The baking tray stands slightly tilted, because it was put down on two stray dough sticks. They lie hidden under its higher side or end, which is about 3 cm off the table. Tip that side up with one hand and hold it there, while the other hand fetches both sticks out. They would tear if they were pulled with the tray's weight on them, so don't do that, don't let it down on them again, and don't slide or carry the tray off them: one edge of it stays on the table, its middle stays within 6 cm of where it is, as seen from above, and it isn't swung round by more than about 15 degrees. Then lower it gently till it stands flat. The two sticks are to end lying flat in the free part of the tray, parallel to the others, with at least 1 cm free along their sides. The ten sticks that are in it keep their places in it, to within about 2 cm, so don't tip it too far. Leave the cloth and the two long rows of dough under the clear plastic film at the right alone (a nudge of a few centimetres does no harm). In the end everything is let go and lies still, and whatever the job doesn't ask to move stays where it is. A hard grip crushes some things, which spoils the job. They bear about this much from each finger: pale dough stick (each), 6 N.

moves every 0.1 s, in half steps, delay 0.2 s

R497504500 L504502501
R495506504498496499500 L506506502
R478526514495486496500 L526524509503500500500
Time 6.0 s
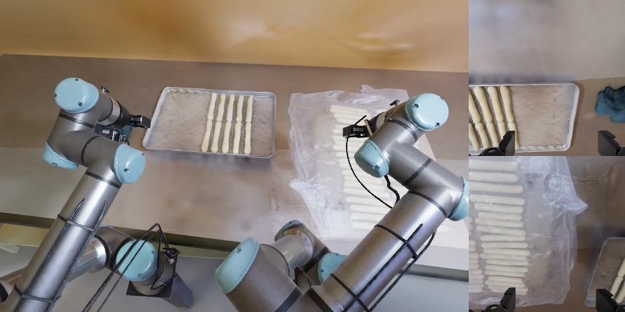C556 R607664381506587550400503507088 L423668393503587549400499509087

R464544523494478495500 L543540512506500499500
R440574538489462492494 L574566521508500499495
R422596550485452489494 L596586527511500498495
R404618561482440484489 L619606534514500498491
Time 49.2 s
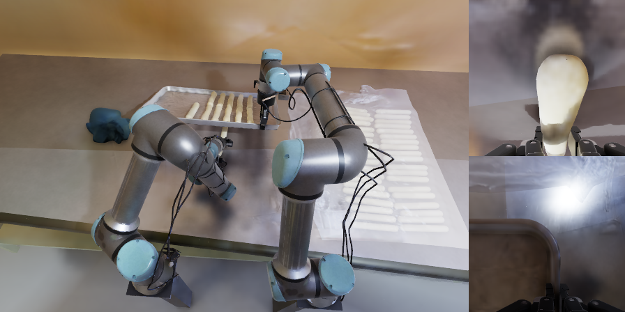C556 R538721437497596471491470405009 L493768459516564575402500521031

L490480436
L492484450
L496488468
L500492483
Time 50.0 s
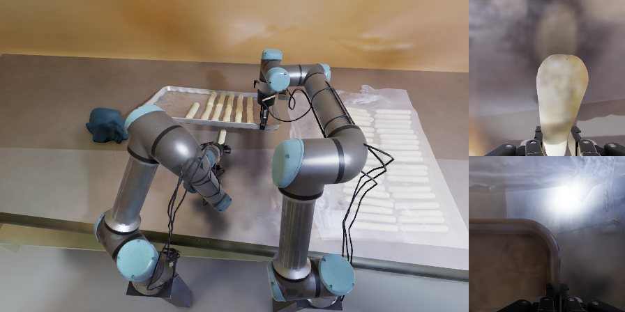C556 R538721437497596471491470405009 L491765448516564575402500521031

L502496501
hold
hold
hold
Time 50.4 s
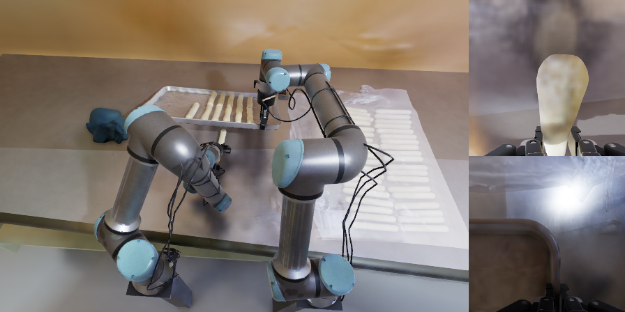C556 R538721437497596471491470405009 L491764448516564575402500520031

hold
L499500494
L498498489497500500500
L492494460494498501500
L488490432492496501500
R500504497503500500492 L479484386489492502500
R501508496 L473480350486490502500
R500522490507500500492 L465476322483488503500
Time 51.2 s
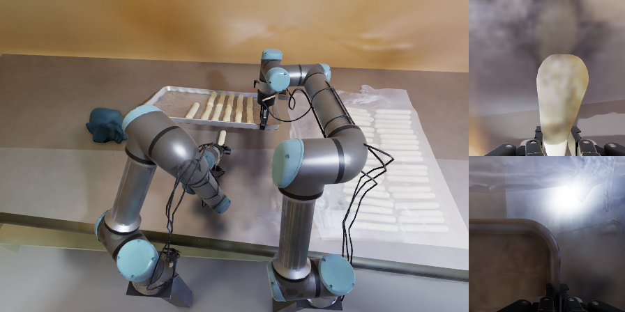C556 R538721437497596471491470405009 L490763444515565575402501520031

R497532483510500500492 L462474307480486503500
R498548476514500498492 L457466304480486503500
R497560470517500497492 L454460304480484503500
R496572468520500497492 L451438332482486504500
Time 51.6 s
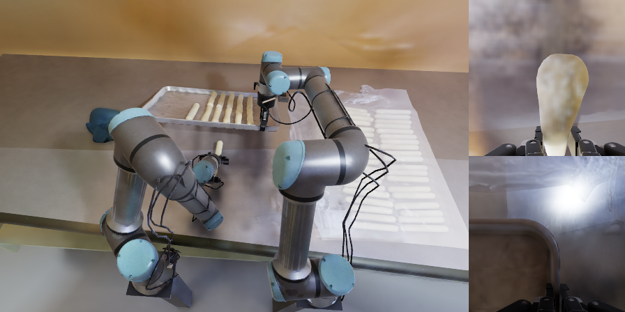C556 R538723436497596473491473404009 L487760424512570571401501515031

R496580465521500498492 L448420357483486503500
R496586465518500498492 L446394397486488502500
R496590465518500498492 L445372429486490502500
R496592468516500499492 L446358459489492502500
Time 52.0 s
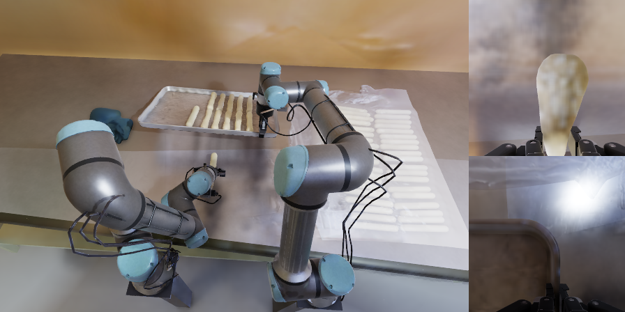C556 R537731433498598481491481402009 L483752403507575565400501509031

R498592469516500499492 L445348480489492502500
R497586473514500498492 L442366515492494501500
R498582476513500499491 L437386543494496501500
R498572479511500498491 L433428582
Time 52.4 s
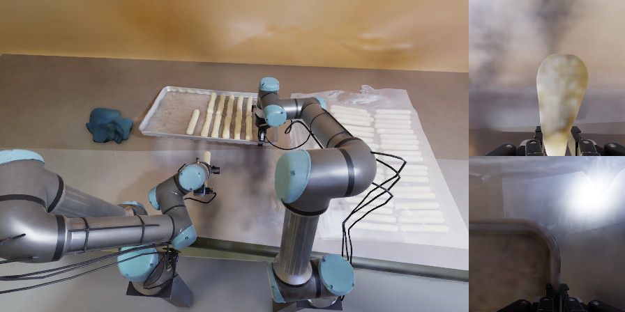C556 R537742429499599488490488401009 L477736397504579562400501505031

R497566483510500500491 L430462615502500501500
R498554486508500499491 L424496650504502501500
R498544489506500499490 L420520676507504500500
R499532492 L414536694509504501500
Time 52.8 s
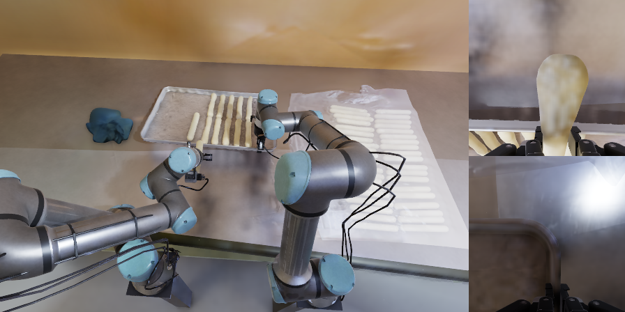C556 R537751427499600493490493401010 L469726405503580561400501504031

R500524493 L411544705510506500500
R499516494 L410550711510506500500
R501512496 L408552713510506500500
R501508496 L408554713510506500500
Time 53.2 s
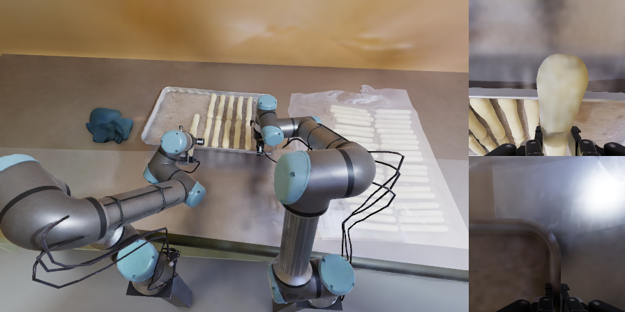C556 R537755427500600495490495401010 L460729427504578563400501505031

R501506496 L408556710510504500500
R501506496 L415562693509504501500
R500504497 L420568676509504501500
L436582634507504500500
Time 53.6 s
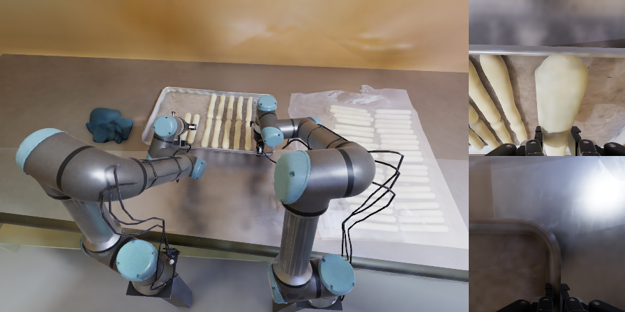C556 R537755426500600495490495401010 L450734453506575566400501508031

L448592596
L466598554
L478600524
L486592505
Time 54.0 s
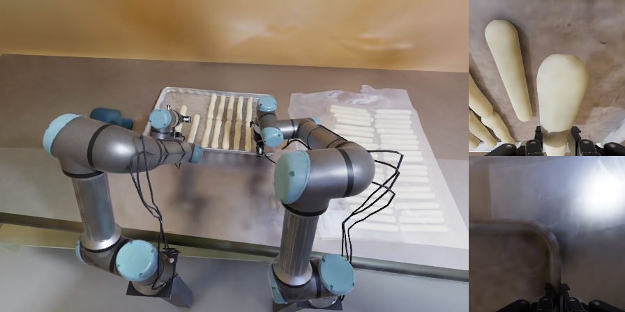C556 R537756426500600495490495401010 L441743470507573568400501509030

L492582494
L494566491
L497552490
L497536493
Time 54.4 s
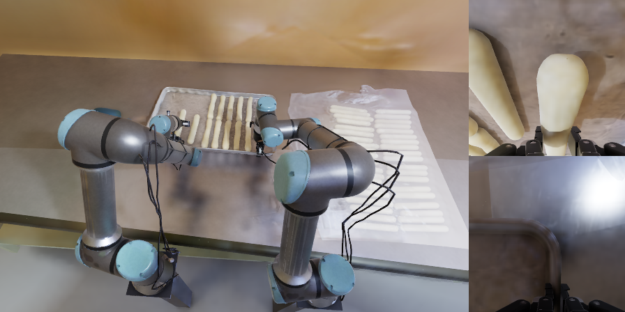C556 R537756426500600495490495401010 L440753473507572569400501509030

L499524494
L498516496
L500512497
L500508497
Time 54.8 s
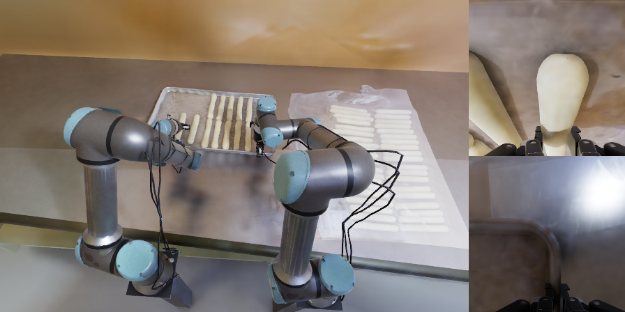C556 R537756426500600495490495401010 L439758472507572569400501509030

L498504499
L500502500
hold
hold
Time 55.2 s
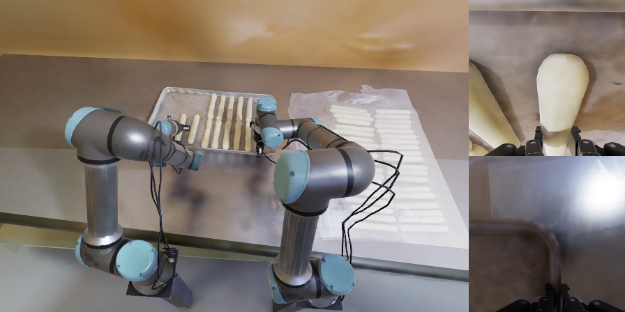C556 R537756426500600495490495401010 L439759471507572569400501509030

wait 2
L500496500500500500516
L500494500500500500516
R500502500 L500492500500500500516
R500506500503500500490 L499490502500500500515
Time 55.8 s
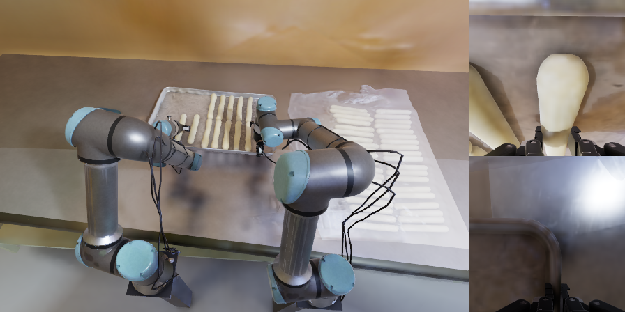C556 R537756426500600495490495401010 L439759471507573568400500510031

R501514498 L499486502
R501522496504500501490 L499482502
R500532493 L500458500
R500538493506500499490 L501436498
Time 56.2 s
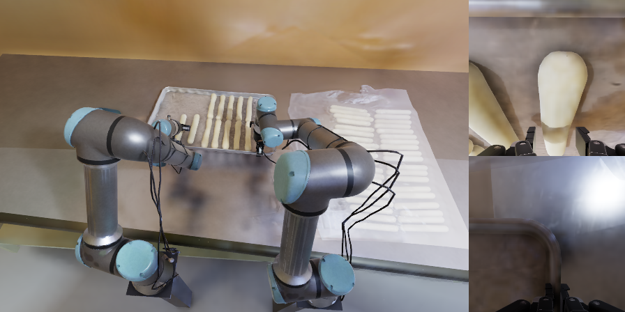C556 R537756426500600496490496401010 L439759471507573568400500510046

R500544490 L499408487
R500546490506500499490 L499388477
R500546490 L496366455502500501504
R500544490504500498490 L494352434
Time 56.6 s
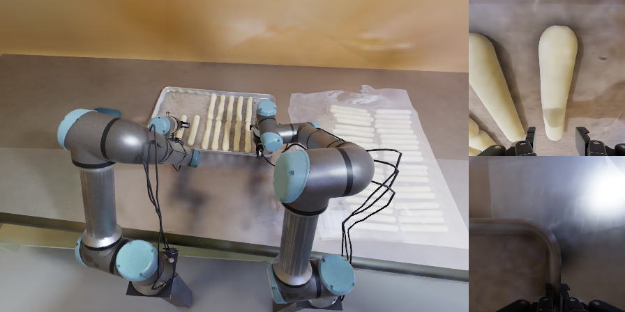C556 R537760426500600499491499400010 L439752471507573568400500510046

R500536493 L493350421500500500507
R500530493 L492352415500500500507
R500522493 L494382429
R502516494 L495410445
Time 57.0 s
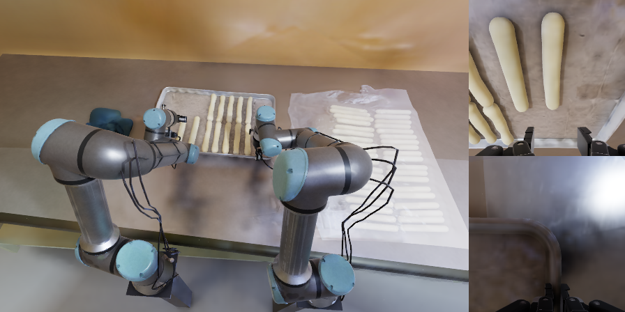C556 R537764426500600501491501400010 L438735465507573569400500510050

R502512494 L497444463
R502508494 L498468479
R501508496 L498484489
R501506496 L499494494
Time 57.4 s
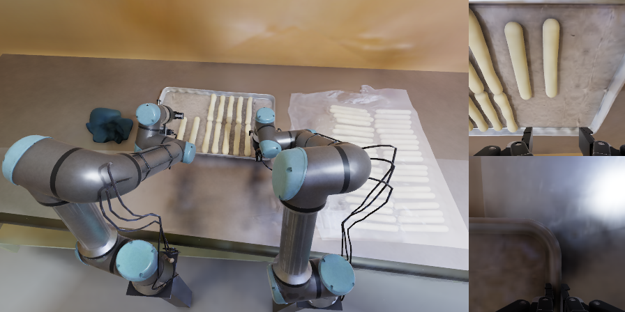C556 R537766426500600501491501400011 L438723458507573568400500510053

R501506496 L500498497
R501504496
R501504496
hold
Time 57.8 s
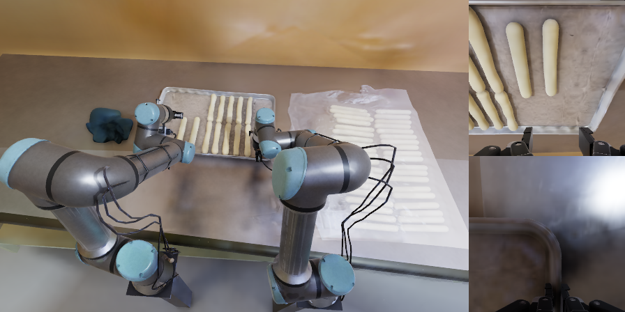C556 R537766425500600501491501400011 L438721457507573568400500510053

hold
hold
hold
R500502500
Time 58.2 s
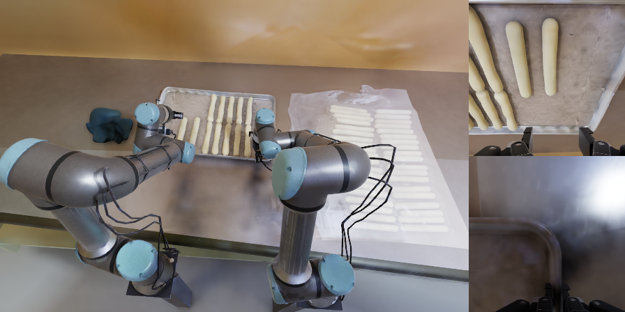C556 R537767425501600500491501400011 L438721457507573568400500510053

hold
R499504502
R499504502
R499506502
R499506502
R499506502
R499506502
R499506502
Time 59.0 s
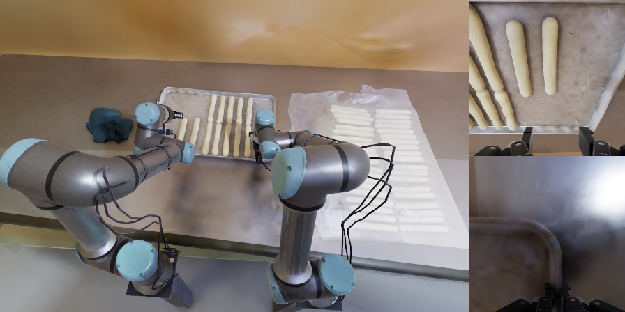C556 R537768425501600500491500400011 L438721457507573569400500510053

R500500500
hold
R501498498
R501496498
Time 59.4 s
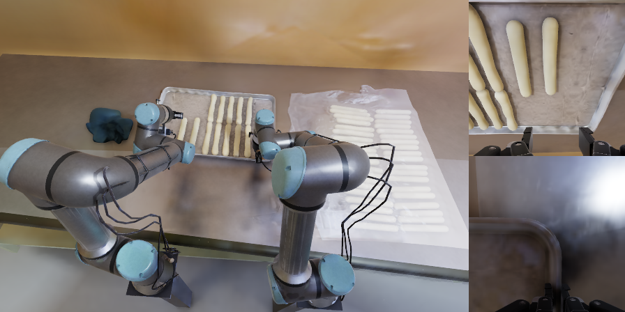C556 R537768425501600501491501400011 L438721457507573569400500510053

R500494497
R500494497
R500494500
R500496500
R499496502
R500496503
R500496503500500500533
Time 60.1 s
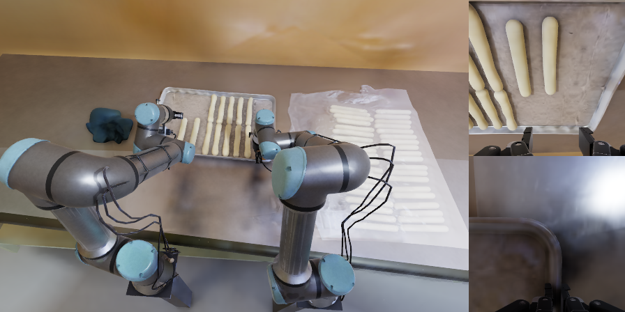C556 R537768424501600500491500400011 L438721457507573568400500510053

R500496503500500500533
R499496502500500500533
R499496502500500500533
R500494500500500500524
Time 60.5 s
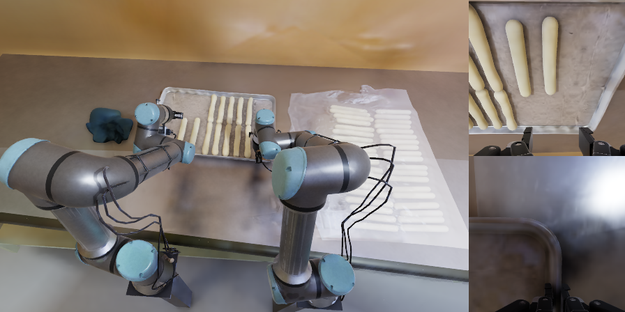C556 R537767424501600500491500400015 L438721457507573569400500510053

R500492500500500500510
R500472500
R500454500
R499420494
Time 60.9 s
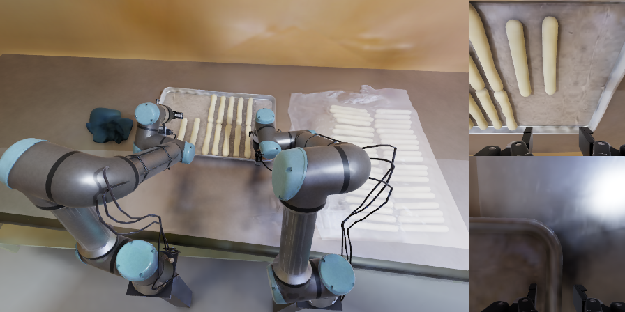C556 R537766425501600501491501400044 L438721457507573568400500510053

R498392489
R498356476500500500505
R496330465500500500505
R496326458500500500508
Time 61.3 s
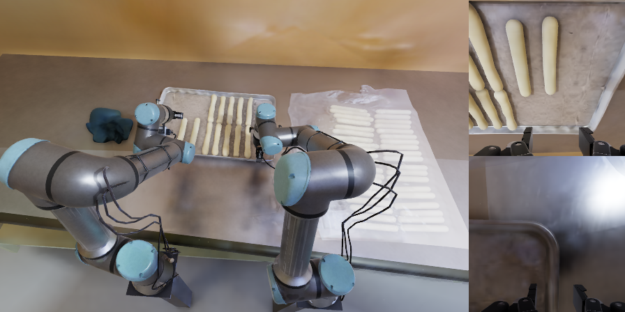C556 R537760425501600501491501400044 L438721457507573568400500510053

R496330455500500500508
R495366462500500500505
R497402470
R497440480
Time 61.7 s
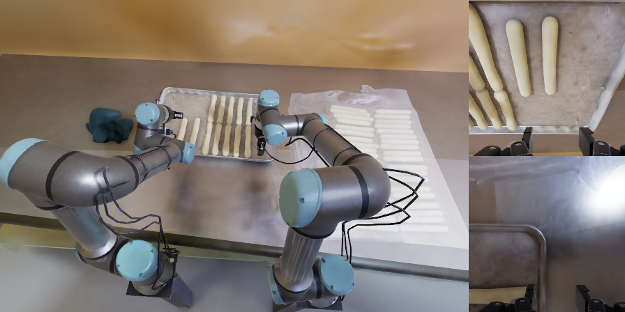C556 R536737420501600501491501400050 L438721457507573568400500510053

R498466489
R499484494
R500494497
hold
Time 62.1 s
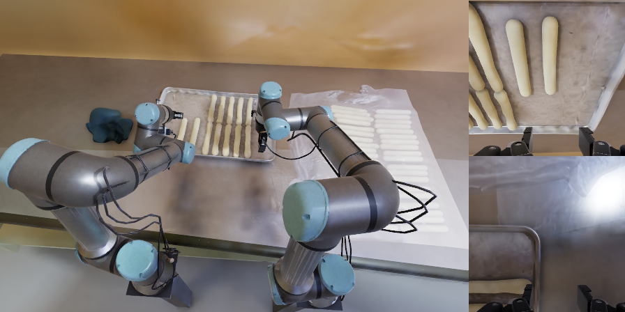C556 R536728417501600501491501400053 L438721457507573568400500510053

hold
hold
hold
hold
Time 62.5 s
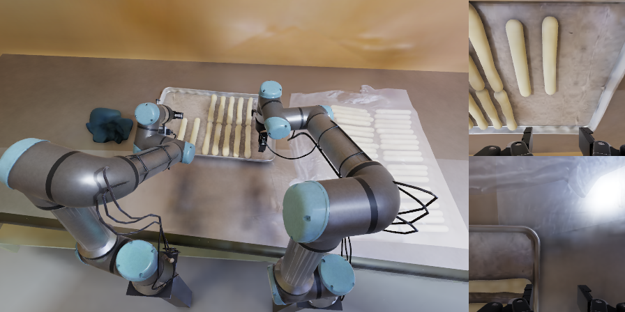C556 R536727417501600501491501400053 L438721457507573568400500510053

hold
hold
hold
hold
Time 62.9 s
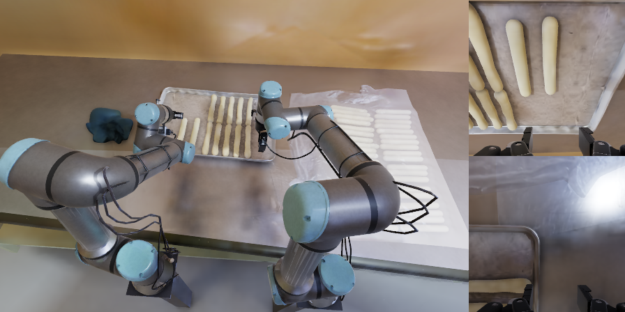C556 R536727417501600501491501400053 L438721457507573568400500510053

hold
hold
hold
hold
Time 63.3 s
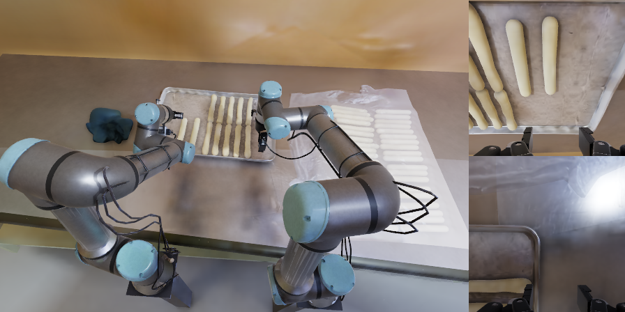C556 R536727417501600501491501400053 L438721457507573568400500510053

hold
hold
hold
hold
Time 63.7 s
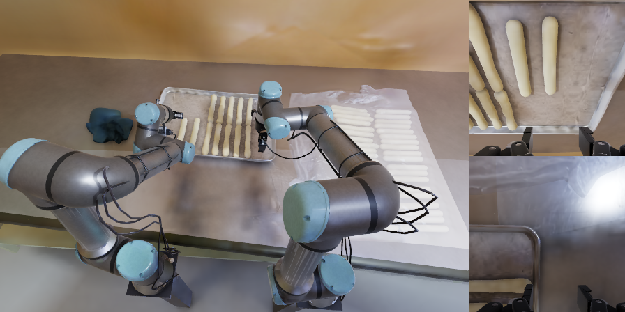C556 R536727417501600501491501400053 L438721457507573568400500510053

done
